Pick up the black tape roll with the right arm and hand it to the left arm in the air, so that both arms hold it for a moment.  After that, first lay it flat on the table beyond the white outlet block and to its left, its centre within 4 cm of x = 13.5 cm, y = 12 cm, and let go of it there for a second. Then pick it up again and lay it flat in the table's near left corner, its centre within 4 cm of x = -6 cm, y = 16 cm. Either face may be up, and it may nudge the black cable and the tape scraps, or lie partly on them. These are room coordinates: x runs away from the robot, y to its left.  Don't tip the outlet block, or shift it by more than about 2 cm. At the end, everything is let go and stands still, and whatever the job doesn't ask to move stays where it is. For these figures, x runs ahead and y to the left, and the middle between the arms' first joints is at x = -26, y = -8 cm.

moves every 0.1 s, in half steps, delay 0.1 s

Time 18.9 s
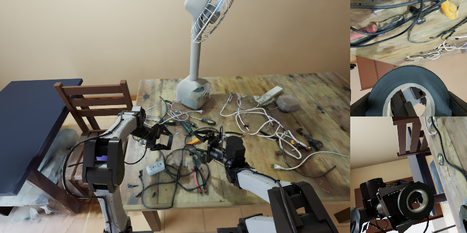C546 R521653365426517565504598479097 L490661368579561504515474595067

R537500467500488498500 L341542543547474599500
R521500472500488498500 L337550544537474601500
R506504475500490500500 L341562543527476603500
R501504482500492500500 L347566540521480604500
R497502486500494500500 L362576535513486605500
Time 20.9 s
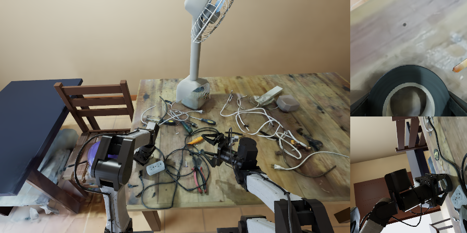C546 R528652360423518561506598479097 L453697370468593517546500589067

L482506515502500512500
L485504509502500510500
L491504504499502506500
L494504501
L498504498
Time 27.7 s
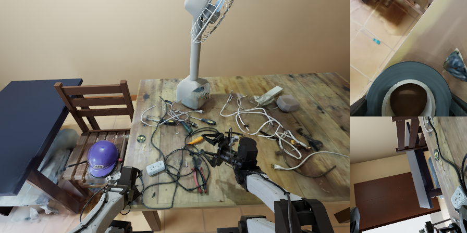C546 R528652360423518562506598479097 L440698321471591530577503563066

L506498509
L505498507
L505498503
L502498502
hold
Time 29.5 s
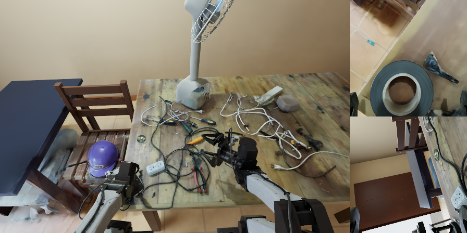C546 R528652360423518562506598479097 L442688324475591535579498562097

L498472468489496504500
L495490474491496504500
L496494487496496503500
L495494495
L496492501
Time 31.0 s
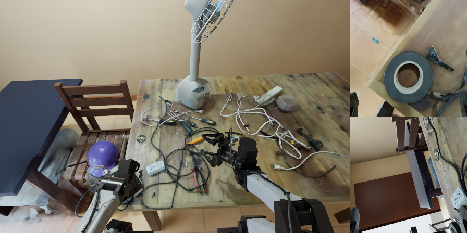C546 R528652360423518562506598479097 L442682320473591531577501563097

hold
hold
hold
hold
hold
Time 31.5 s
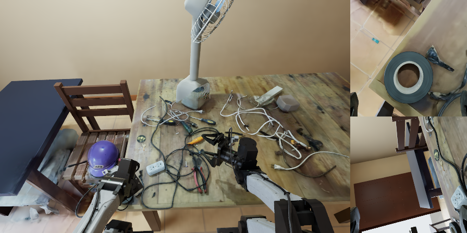C546 R528652360423518562506598479097 L442682320473591531577501563097

hold
hold
hold
hold
hold
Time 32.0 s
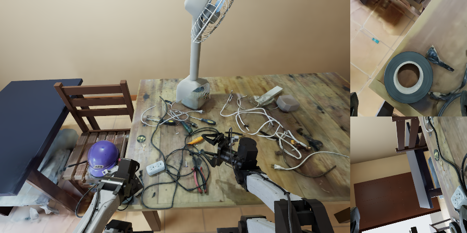C546 R528652360423518562506598479097 L442682320473591531577501563097

done
